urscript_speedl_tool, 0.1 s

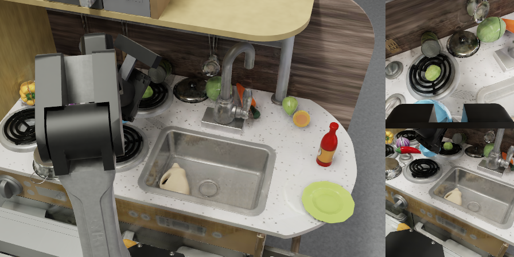R -130 700 747, 31 67 67, 82 16 -54, 6. Camera 829, 0 71 71, 100 0 0

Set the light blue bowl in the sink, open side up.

speedl(in_tool([-0.033, 0.205, -0.109, 0.06, -0.24, -0.13]), a=5)
rq_move(255)
